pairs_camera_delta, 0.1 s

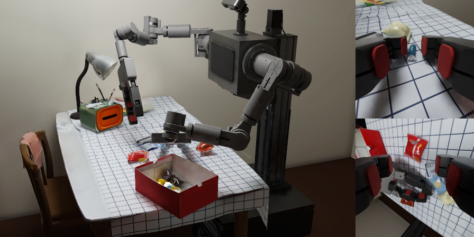R -202 -3 2016, 22 95 -24, -30 30 91, 106. L -25 110 2106, 2 9 100, 100 5 -2, 43. Camera 851, 0 -94 -34

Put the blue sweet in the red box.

R: position x=-2 y=-1 z=-1 rotation rx=-0.1 ry=+0.0 rz=+0.2 | L: grip=+16
